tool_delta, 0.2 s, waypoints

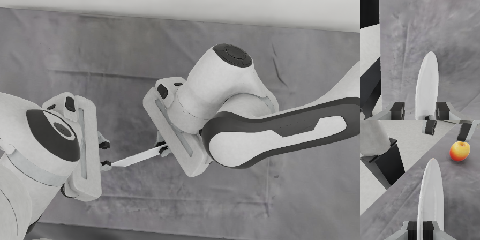R -38 811 287, -46 84 -30, -51 2 86, 4. L -154 772 258, 51 86 6, -15 3 99, 33. Camera 951, 0 92 40, 100 0 0

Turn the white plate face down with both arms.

R504502495501501498496 L489490499500497496502
